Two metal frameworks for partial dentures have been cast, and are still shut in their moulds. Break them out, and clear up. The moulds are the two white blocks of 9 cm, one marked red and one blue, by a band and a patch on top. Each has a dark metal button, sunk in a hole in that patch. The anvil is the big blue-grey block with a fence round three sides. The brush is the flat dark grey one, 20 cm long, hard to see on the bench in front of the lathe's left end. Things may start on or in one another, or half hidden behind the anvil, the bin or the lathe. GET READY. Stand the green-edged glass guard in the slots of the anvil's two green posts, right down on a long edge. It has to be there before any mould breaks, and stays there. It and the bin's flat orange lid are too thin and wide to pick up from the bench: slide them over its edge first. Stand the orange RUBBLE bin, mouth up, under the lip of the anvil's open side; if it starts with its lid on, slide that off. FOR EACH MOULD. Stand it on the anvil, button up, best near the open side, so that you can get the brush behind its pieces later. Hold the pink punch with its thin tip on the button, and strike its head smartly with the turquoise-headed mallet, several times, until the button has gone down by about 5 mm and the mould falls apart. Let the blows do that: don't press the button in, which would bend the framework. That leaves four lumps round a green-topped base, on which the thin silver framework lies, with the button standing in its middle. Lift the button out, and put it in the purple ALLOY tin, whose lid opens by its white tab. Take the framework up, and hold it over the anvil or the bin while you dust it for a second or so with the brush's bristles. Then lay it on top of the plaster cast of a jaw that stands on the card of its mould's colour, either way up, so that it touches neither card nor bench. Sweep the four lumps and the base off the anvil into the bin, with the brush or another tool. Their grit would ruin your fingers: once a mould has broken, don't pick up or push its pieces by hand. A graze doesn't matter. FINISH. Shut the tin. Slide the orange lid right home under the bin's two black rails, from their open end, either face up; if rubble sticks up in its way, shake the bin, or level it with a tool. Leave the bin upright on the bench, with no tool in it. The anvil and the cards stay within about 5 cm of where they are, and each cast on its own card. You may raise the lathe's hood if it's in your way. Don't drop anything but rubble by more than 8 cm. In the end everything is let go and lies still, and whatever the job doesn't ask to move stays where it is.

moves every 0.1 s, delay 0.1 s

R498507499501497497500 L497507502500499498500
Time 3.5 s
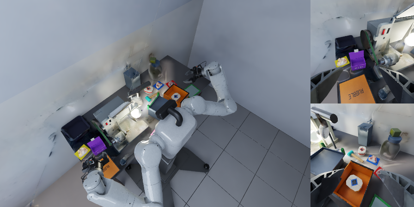C556 R568746481422559518523501597079e629727395 L412748317468560573592500540079e502739248

R495514498503493494500 L494514504500498497500
R489530495505485485500 L488531507499495494500
R485544492507478479500e503474522 L482545510499493492500
R481552489506471475500e499468532 L480557512498493492500
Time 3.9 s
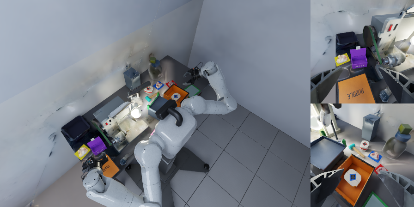C556 R565755481429569511508492599079e629723399 L408757319468563570589495545079e500741248

R484558488505469472500 L478563512496493493500e484507504
R484556488504468473500 L481566509494492495500e487508505
R485555487502467474500 L483567505491491497500
R488551488500468476500 L488562504491489498500
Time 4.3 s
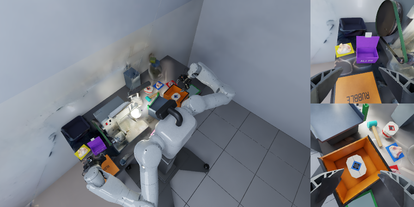C556 R559777477459591493461490591079e625712415 L398782321464571560582494557079e495745251

R491547489499470477500 L491557503491487498500
R495533493499479484500 L496541503494490498500
R497520494499487490500 L499525504497494498500e498507507
R501510498500495495500 L499511502498497499500e497501501
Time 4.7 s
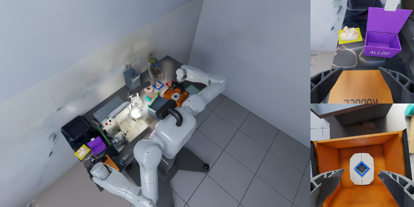C556 R555792474488598483431504572079e615705431 L395801322457578546573500568079e494752257

R500503499 L501504501
hold
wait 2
R500507501 L495508503
R500514500 L490516507
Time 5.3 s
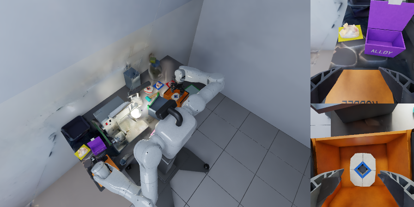C556 R555795473493598483428507569079e613704433 L394804322456579544571500570079e493753258

R501525499 L489520509
R501532499 L489519509
R502528498 L493516505
R502520497 L498514502
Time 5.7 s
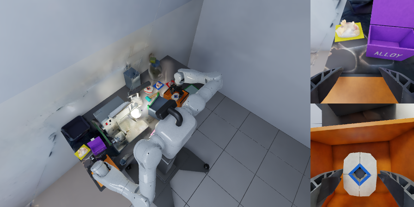C556 R555804474492598483428506569079e610703436 L390811325456579544571500570079e489755260

R501510498 L501512498e498496496
R501504499 L503512497e500495494
R500501500500500500479 L505509495
R500500500500500500479 L506505495
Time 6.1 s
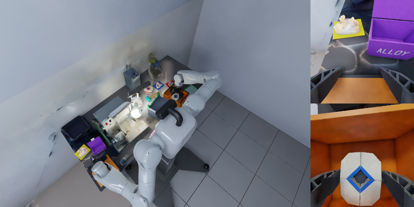C556 R556808473493598483428507569075e608703437 L390815325456578544571500570079e489754260

R500493500499500500489 L509503491
R500486500500500500489 L513503488
R497467501501500501489 L517503483
R497453501 L521503480
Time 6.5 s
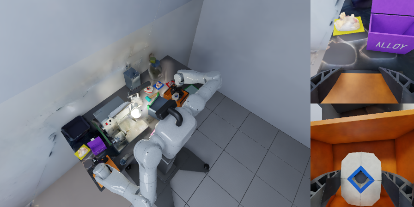C556 R557804473495598482428509569070e609703436 L393815322456578544571501570079e492752258

R491449503502501504490 L520504480
R488452503503501505490e514515485 L517505483
R475461496505501510490e513518484 L510497490e506490491
R458467491507501516490 L504489496e500491492
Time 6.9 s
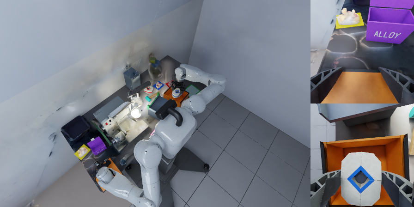C556 R554787472491598484429505570070e615706430 L399815316456578544571500570079e498749254

R455474480505498514490 L495475508503508500500
R456480473503495510490 L490465518507517501500
R461483461500491501490 L486457525509525501500
R466484453498489493490 L485451531510531501500
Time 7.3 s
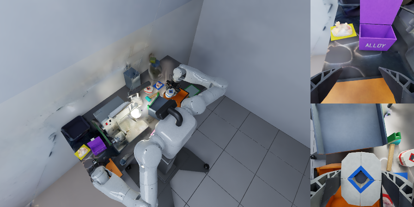C556 R537777463477597488427491567070e617709428 L398804323466575557583495556079e490743250

R474490452497488489490 L485446532509533503460
R481496456497488488490 L487444532508532503460
R489508470498491491490 L492443533505531503460
R494517483500495494490 L496442534504531504462
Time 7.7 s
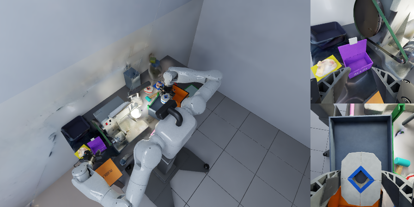C556 R527774446492598482417504556070e608700438 L395781337498565576599492510039e466729250

R499517492500499497490 L501441534502530505475
R501512496 L504441532499529505491
R501506499 L511440531497527505500
L514444526494524505500
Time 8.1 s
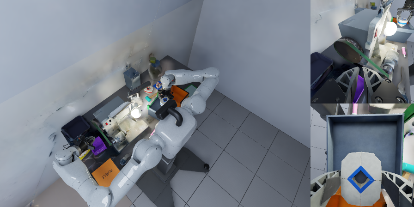C556 R527780442496598482416507554070e603698441 L398755352528563573594498466006e444706258

R499500501500499500514 L524446523493519503500
R499500501500499500510 L531446521492514501500
R500492501500500500507 L541445519494508499500
R500485500 L545445516495504498500
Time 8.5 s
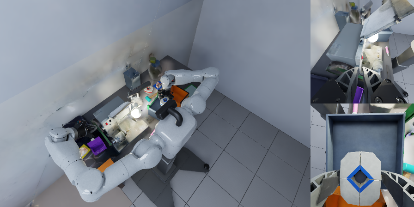C556 R527780442497598482416508553078e603698441 L409733361542570557583495445006e438682268

R495477507500504502500 L552448511496499494500
R492473513499508503500 L555449508496495493500
R488481531497519507500 L554456504498493491500
R485492545496527510500 L551461501499490490500e514508481
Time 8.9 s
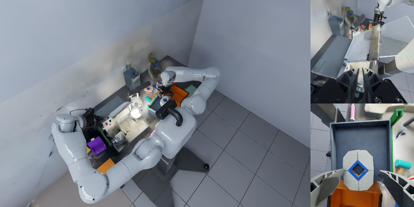C556 R525772446492598480421506561078e604698440 L429712365547570554585482450006e442678265

R493503555495535511460 L537474499499492492500e512506485
R501510557494539512460 L525485498499495496500
R518517552495541511470 L511494499500497498500
R532521545495541509489 L505497500
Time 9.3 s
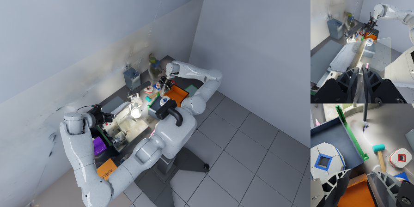C556 R522773468466593485460500592041e609702436 L443703365547566558587473460006e446681260

R545520535496539508500 Le508484499
R554519529498538506500 Le511479499
R558512523500537505500 L498502499
R559507519502535504500
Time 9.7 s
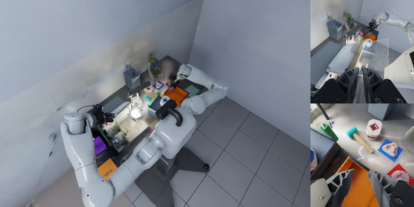C556 R541781483454589506516502599035e621713421 L443703365547566558588473460006e448677259

R555503516503532503500
R551502513502529502500 Le511480501
R534500509502519502500e507506476 Le513477501
R520499505501511502500e505498487 L498501498
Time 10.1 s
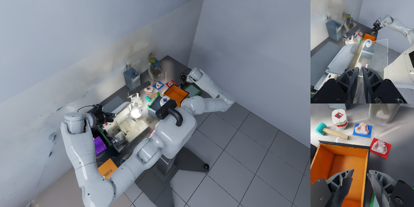C556 R563783489459587528557500582035e627724404 L444702365548566558587473459006e449675259

R511500501500505500500
R503500500
hold
hold
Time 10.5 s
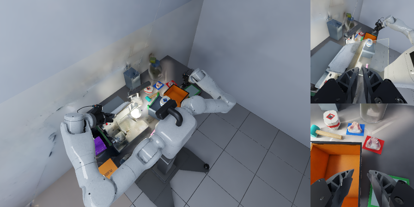C556 R567783490461587531563500578035e628723401 L443703365547566558587473460006e450673259

hold
hold
hold
hold
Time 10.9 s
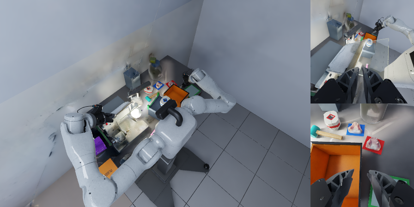C556 R567783490461587531562500578035e628724401 L443703365547566558587473460006e451673259

hold
R500506499 L505503501501501500500
R501511499 L511507501501502500500
R501520500 L518513498503504500500
R501527501e500497503 L522517496504505501500e505515489
R501523499e501495504 L522522491505507501500e508517486
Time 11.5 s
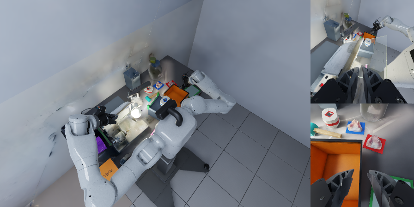C556 R567788490460586532563500578035e628724401 L448706365549565559586475456006e451677257

R502518498 L521528485505508501500
R501509500 L520533485506509500500
R500503500 L518535485506509500500
R500499501500500500465 L514537487505508500500
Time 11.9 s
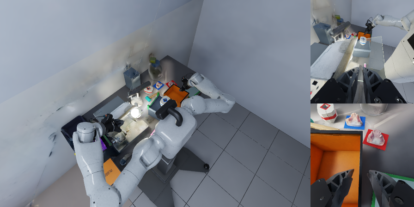C556 R567794490461587531563500578035e628723402 L456717360554560559581483444006e455681252

R500499501500500500465e502491504 L512539488504508500500
R500499501500500500480e502489504 L509540491504508501500
L507540493504508501500
R494500497500499500500 L505540497504506500500
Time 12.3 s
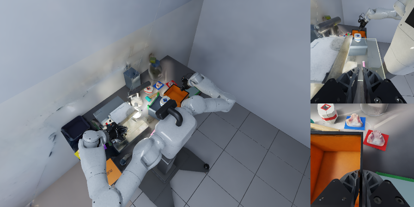C556 R567794490461587531563501578005e629722403 L459732356559557557574490433006e457681250

R488500493 L502541498504505500500
R474500485500496500496 L500537500504503500500
R464500478499494501496e500493507 L498534501503502500500
R459501474499493501496e499491510 L498528502502501500500
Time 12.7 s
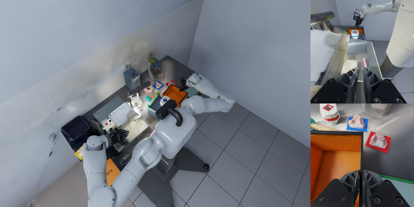C556 R561794487461587531561499579005e628722403 L460747356562554557569497428006e453685252

R462501477500493500496 L497524502501500500500
R469501481499495501496 L497520502501500501500
R475502481498496501496 L497518502501500500500
R488501490e500489508 L497506499
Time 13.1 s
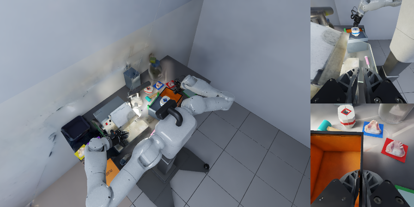C556 R549793480459586529555499583005e628721406 L459755358562553558568500427006e450689253

R492502492e501485508 L496495497e502492500
R499502496499499500522 L494482494e507484498
R499500499499500500522 L492474492
R499500499499500500516 L493478494
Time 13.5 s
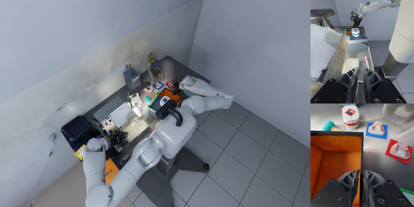C556 R547794478458587527554500584017e628718408 L458751356563552558568499427006e450687253

L494485497
R500493499e502490502 L496493499
R500485500e503489500 L497498500
R507478506501501502500
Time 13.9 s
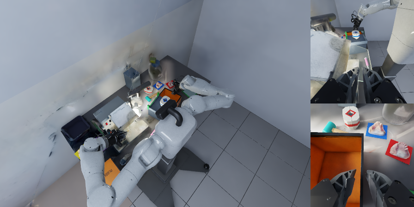C556 R546793478458587527554501584025e628717408 L456746355562553558568499427006e452684253

R513475511501503504500
R531483525501508505500
R543492536502511507500
R553506541503512506540
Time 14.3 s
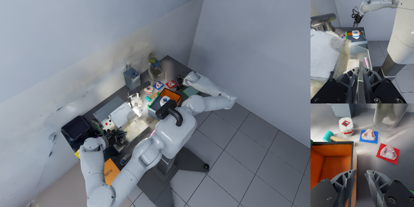C556 R554784485454583531559503581025e630716404 L456746355562553558569499427006e452684253

R555516540502511504540
R555529536501510501530
R551536535502508499511e493509512
R545536530501506499500e491511516
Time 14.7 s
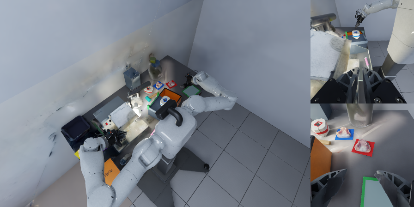C556 R576791501455579541570502572068e629717404 L456746355562553558569499427006e452684253

R540532528501506500500
R528523521501505499500
R517515512500503499500
R506505507
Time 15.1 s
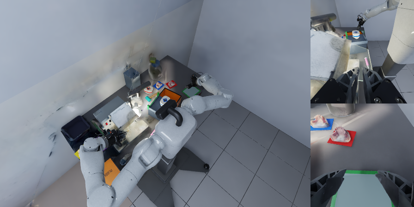C556 R590803511459579546575500567069e626720410 L456746355562553558569499427006e452684253

R501501502
R498499501
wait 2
R494507505
R491515509
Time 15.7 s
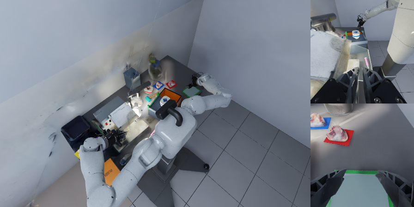C556 R591804512459579546575500566069e625720412 L456746355562553558569499427006e452684253

R489519511
R489519512
R493515508
R497512504
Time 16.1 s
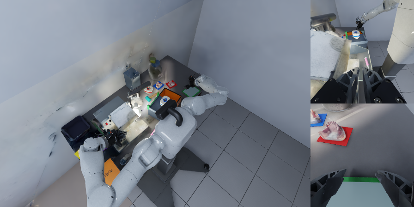C556 R587812516459579546575500566069e621722418 L456746355562553558569499427006e452684253

R501511500
R503510498
R504506497
R504504495
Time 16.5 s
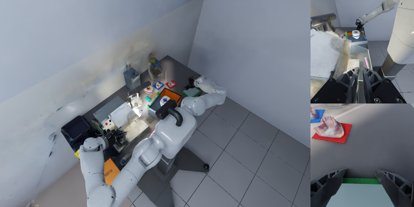C556 R587815516459579546575500566069e620724419 L456746355562553558569499427006e452684253

R509504489
R513503485
R518504480
R521504476
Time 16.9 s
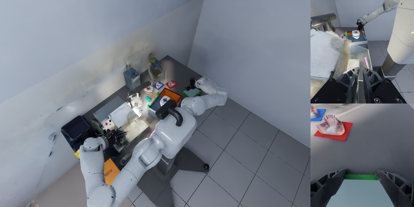C556 R590815513459578547575500566069e622723416 L456746355562553558569499427006e452684253

R521505476
R520506478
R512498486
R507492493
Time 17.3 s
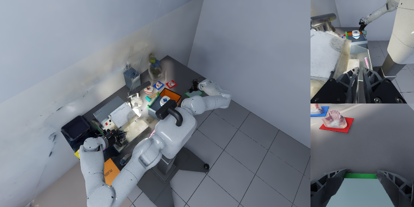C556 R595814506459578547575500566069e626722409 L456746355562553558569499427006e452684253

R506487493504500495500
R508486489509499491500
R518490474516497484500
R525491466523495477500
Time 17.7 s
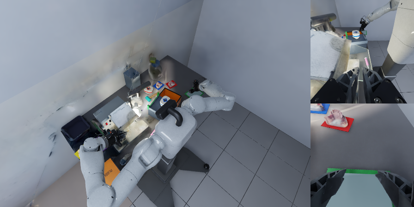C556 R599810503467577554573485567069e629719400 L456746355562553558569499427006e452684253

R528492457525495474460e509501430
R527491455526495473460e502507429
R526493455527496475469
R525495455527495474488
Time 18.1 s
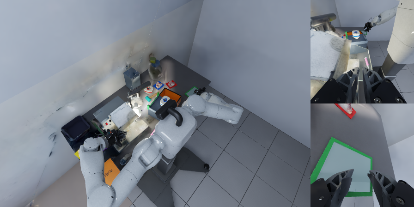C556 R611804489490558581551433555032e632720376 L456746355562553558569499427006e452684253

R520507459527493475500e486523462
R513516465528491476500e480540474
R505527476527492482500
R496534486524490486500
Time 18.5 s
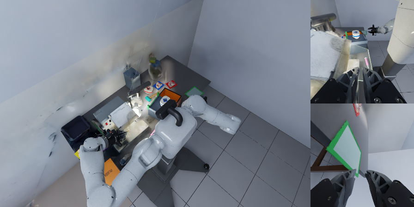C556 R618805475493521598514403521025e627729364 L456746355562553558569499427006e452684253

R493529495516492491500
R494522500509495494500
R497509502505497497500
R499504501
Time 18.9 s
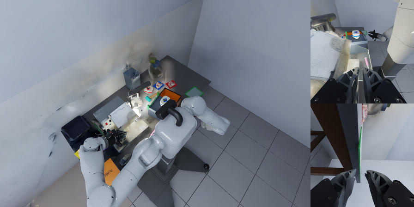C556 R616814472484501599500400501025e619745369 L456746355562553558569499427006e452684253

hold
hold
hold
R498500506 L504496505503498498540
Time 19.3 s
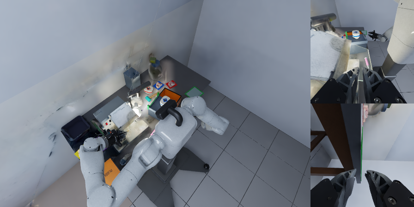C556 R615815472484500599500400500025e618746371 L456746355562553558569499427006e452684253

R497500511 L507492510505496495540
R495500519 L517483523508493488540
R495500524 L524475535511490482531
R495499522 L531471544510491479518
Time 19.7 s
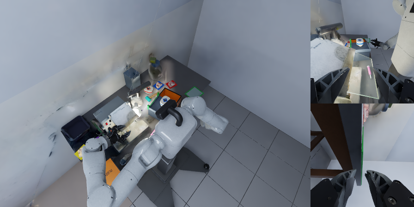C556 R614815477483501599500400501025e618747373 L459741363562539568575497434057e452685253

R497499517 L533470550507491478506
R500500508 L534471555501493479500
R501499503 L534473556496495480500
R502500500500500500475 L532475559490497483500
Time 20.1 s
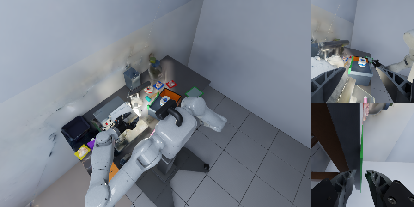C556 R612815483483500599500400500025e617748376 L471730385560517579580475445068e444700259

R502500500500500500475 L532479560485499485500
R502500500500500500489 L531488558479500492500e473578587
L529500555473501498500e475548604
R501491501 L528513547470501505500
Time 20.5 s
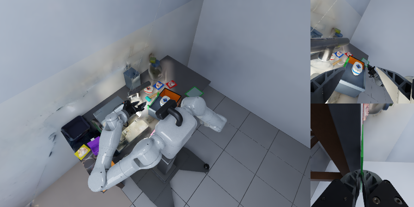C556 R612815483483500599500400500003e617748376 L483726408560529575575447461068e433726284

R500483500 L529530540466501512500e477468599
R491468500505495499498 L531546529467496519500e484453588
R483459500508491498498 L529555520470491525500e496453582
R470451499513485496498 L528560505479487529500e508469571
